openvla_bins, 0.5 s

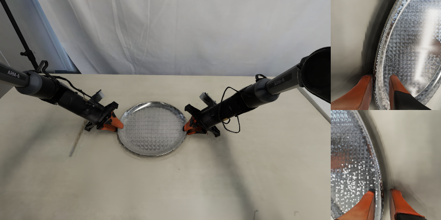R 82 69 594, -67 45 59, 72 59 37, 15. L -173 60 591, 66 52 55, 75 -51 -42, 15. Camera 483, 1 -71 -70

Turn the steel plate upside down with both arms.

127 128 129 129 128 129 0 128 127 128 128 128 127 0
